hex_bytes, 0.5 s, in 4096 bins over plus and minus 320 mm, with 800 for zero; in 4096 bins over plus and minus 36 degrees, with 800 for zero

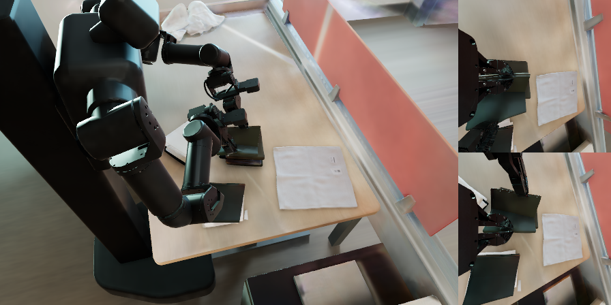R 20 975 728, 42 90 9, 2 10 -100, 9. L 68 982 857, 41 91 -10, -8 -8 -99, 10. Camera 1122, 0 81 59, 100 0 0

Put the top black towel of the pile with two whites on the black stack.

7997769658257FF7F8FFF79B71194480080C7FDFFF
